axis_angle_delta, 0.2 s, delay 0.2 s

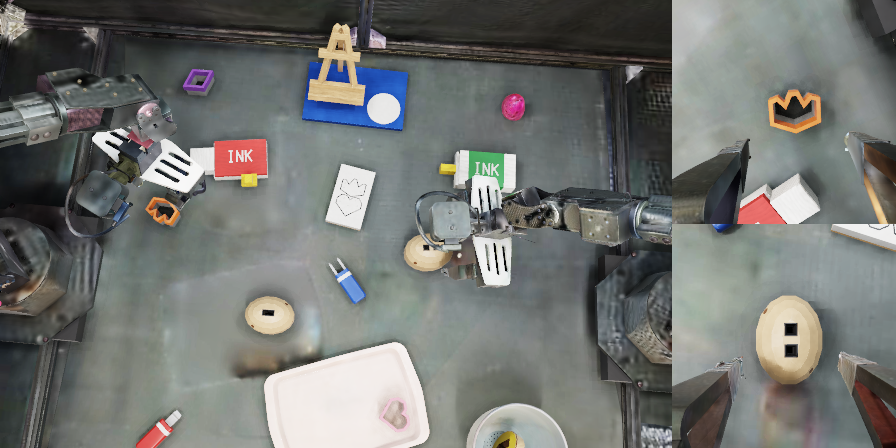R 83 -140 58, -5 49 -87, 99 12 1, 64. L 122 282 85, -24 11 -96, 43 90 0, 65. Camera -149 16 1015, 25 1 -97, 7 -100 1

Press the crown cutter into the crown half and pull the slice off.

right position: -0.3 0.7 -0.8; rotation: 0.28 0.45 -0.85 0.2; gripper: 6.4
left position: -1.0 0.6 -4.0; rotation: 0.75 -0.26 0.61 0.1; gripper: 6.5
